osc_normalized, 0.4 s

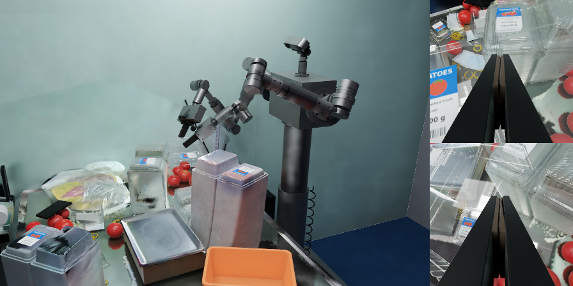R 504 -166 337, 55 42 -72, 33 -90 -27, 0. L 514 -50 333, 75 -22 -62, -33 -94 -6, 0. Camera 976 1617 969, -32 -88 -34, -94 34 0

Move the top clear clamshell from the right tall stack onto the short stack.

[-0.114, 0.178, -0.523, -0.003, -0.001, 0.145, 1.00, -0.186, 0.180, -0.529, 0.009, 0.003, 0.141, 1.00]
